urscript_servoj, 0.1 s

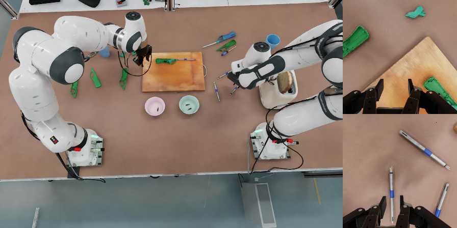R joints 15 -2 9 -166 2 163 -113, 313 -391 46, -1 0 -100, 69 72 0, 30. L joints -50 24 12 -118 -9 140 -79, 471 178 86, -1 0 -100, 74 -67 -1, 51. Camera -230 25 1098, 33 0 -94, -4 -100 -1
servoj([0.2538, -0.0342, 0.1644, -2.8948, 0.0297, 2.8459, -1.9734]) # right
rq_move(169) # right
servoj([-0.8667, 0.4128, 0.2174, -2.0661, -0.1572, 2.4416, -1.3709]) # left
rq_move(109) # left

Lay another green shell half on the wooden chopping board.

rq_move(168) # right
servoj([-0.7898, 0.2486, 0.1924, -2.2931, -0.0913, 2.5184, -0.9364]) # left
rq_move(108) # left
